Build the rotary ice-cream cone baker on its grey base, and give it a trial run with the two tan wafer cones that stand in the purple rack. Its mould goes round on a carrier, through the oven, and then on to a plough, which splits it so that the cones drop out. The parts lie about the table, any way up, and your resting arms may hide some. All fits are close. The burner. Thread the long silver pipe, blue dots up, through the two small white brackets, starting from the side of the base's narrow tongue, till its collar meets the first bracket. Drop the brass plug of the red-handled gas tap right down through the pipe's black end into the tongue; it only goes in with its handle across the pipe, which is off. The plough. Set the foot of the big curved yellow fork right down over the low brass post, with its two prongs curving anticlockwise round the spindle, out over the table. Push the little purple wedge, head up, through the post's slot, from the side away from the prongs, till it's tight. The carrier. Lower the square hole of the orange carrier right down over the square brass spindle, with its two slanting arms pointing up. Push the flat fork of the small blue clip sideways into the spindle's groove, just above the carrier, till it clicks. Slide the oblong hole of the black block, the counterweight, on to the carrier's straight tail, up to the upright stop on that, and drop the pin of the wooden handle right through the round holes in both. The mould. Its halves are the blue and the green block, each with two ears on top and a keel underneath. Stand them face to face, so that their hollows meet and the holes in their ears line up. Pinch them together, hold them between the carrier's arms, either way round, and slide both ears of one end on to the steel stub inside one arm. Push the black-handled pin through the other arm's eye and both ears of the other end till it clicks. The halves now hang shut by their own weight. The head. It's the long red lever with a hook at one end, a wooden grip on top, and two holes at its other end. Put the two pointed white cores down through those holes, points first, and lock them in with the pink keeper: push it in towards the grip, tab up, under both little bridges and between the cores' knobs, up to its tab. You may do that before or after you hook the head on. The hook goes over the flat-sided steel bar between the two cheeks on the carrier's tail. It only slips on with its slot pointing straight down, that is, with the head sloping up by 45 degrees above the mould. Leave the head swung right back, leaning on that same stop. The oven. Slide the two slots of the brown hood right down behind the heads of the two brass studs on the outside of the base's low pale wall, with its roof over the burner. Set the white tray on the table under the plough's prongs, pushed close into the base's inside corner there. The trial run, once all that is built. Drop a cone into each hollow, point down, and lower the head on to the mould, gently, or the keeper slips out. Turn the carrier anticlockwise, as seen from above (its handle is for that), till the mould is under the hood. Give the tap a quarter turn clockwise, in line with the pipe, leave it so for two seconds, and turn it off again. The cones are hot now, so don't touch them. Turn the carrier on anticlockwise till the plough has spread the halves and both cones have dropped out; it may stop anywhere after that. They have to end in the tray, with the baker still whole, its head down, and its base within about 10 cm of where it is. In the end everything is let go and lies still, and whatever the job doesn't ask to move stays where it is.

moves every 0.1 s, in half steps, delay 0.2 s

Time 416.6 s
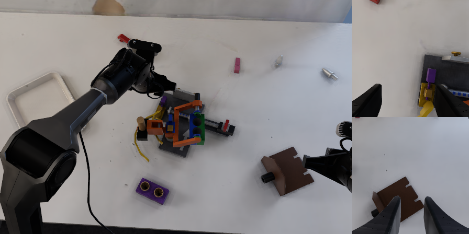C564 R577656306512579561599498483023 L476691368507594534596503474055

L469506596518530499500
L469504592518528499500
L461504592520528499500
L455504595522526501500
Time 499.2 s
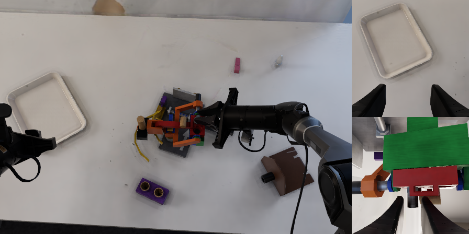C564 R512686341418551524470497405017 L416657316490581558599503512047

R537494518531476478500
R531498526535474476518
R530506530535472474518
R532512532533474472510
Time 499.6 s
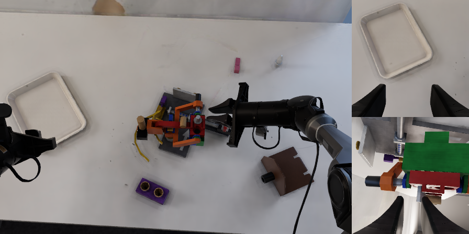C564 R518685343421557524481514403026 L416657316490581558599503512047

R534516534532474470500
R538516536532474470500
R542516540532476470500
R544514542532476470500
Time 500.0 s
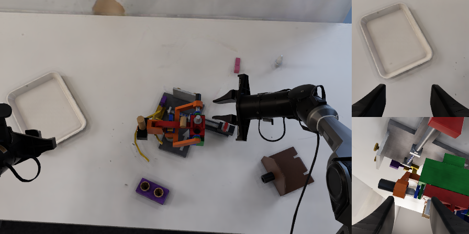C564 R522688347426564522499532405035 L416657316490581558599503512047

R544514542532476468500
R546514544532474468500
R548514544530474468500
R550512545530474468500
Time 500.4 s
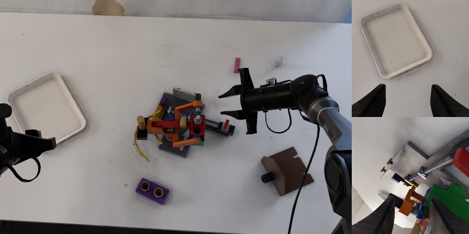C564 R527691353433571523519546413035 L416657316490581558599503512047

R552510545530474468500
R554508545532474466500
R555508547532474466500
R557508547530474466500
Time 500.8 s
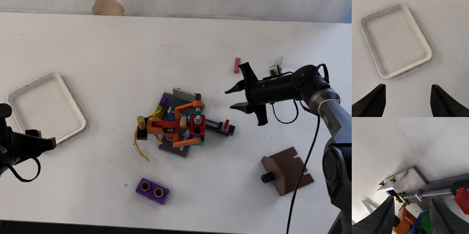C564 R534693358441577524539554425035 L416657316490581558599503512047

R559506549530474466500
R561504549528474464500
R561502551528474464500
R561500551528474464500
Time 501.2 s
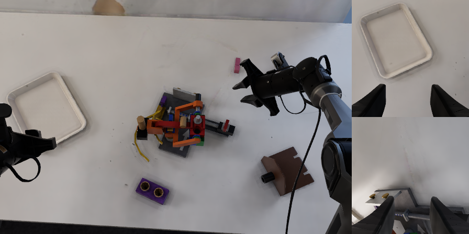C564 R541695365450582527559555441035 L416657316490581558599503512047

R563498551528474464500
R565496551528474462500
R565496551528474462500
R567494551526474463500
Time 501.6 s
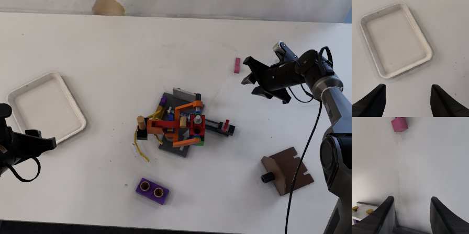C564 R548697371460586531576550459035 L416657316490581558599503512047

R567492551526474461500
R569488550524476461500
R571486552524476461500
R571484552524474461500
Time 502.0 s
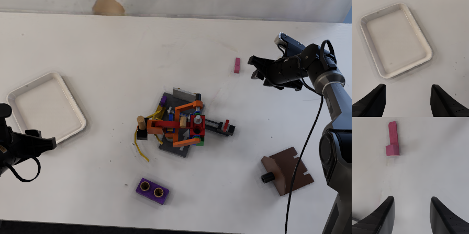C564 R557697378471589536590538478035 L416657316490581558599503512047

R571482550524474459500
R571480550522474459500
R571478550522476459500
R554480537516484471500
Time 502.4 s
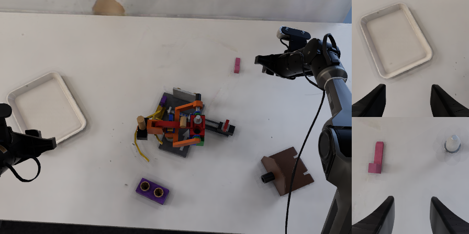C564 R565697385483589542598521496035 L416657316490581558599503512047

R550484535515486473500
R546488536513488475500
R540488534513490477500
R532496528511494485500
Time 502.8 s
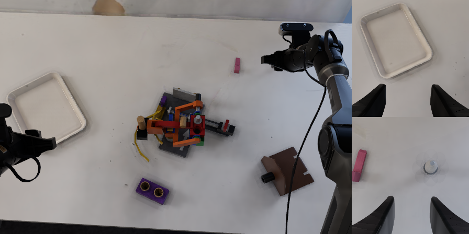C564 R571697389490589545600507507035 L416657316490581558599503512047

R523500525510498491500
R519500525508500494500
R517500523506502496500
R515496521508502496500
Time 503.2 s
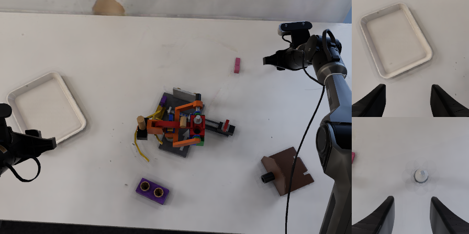C564 R573699392493588547599502510035 L416657316490581558599503512047

R515496519506502496500
R513496519506502496500
R513496519506502496500
R511492515506502498500
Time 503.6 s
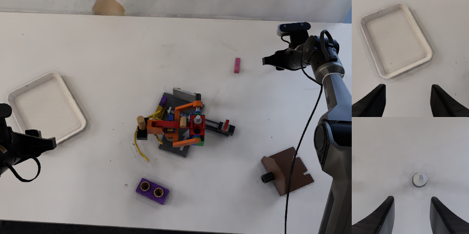C564 R574701393494588547599502510035 L416657316490581558599503512047

R511488513506500498500
R511484513508500498500
R511482511508502498500
R511482511508502498500
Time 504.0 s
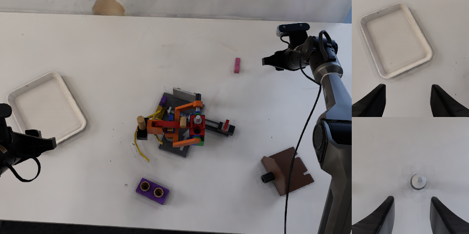C564 R574702394494588547599501510035 L416657316490581558599503512047

R511484511506502498500
R511484509506502498500
R511484509506502498500
R511484509506502498500
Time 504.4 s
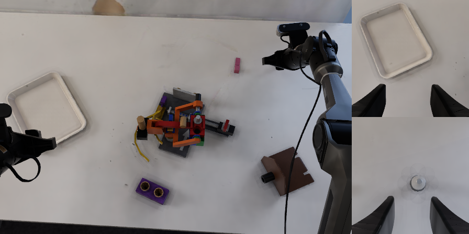C564 R574702394494588547599501510035 L416657316490581558599503512047

R511484509506502498500
R511484509506502498500
R510484507
R508486508
R506488506
R506488504
R506488504
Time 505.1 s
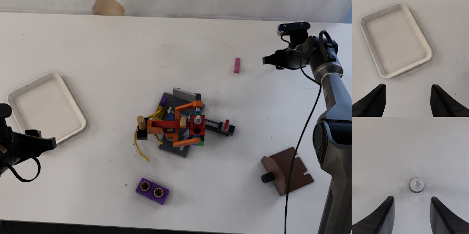C564 R575702395494587548599501510035 L416657316490581558599503512047

R506490504
R506488504
R506488504
R506488504
R506488504
R506488504
R506490504
R506490504
R507504512
R507516520
R507518518
R505526516
R505524514
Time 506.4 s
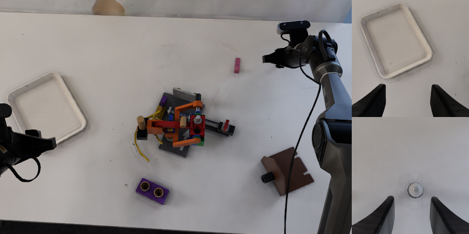C564 R575703397495587549600501510035 L416657316490581558599503512047

R505520514
R503518514
R503516512
R503516512
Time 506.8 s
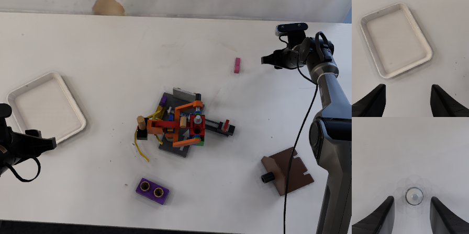C564 R575707399495587549600501510035 L416657316490581558599503512047

R501512510
R500510508
R500508508
R500506506
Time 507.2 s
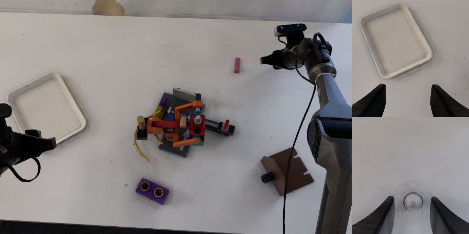C564 R575709400495587549600501509035 L416657316490581558599503512047

R500504504
hold
hold
hold
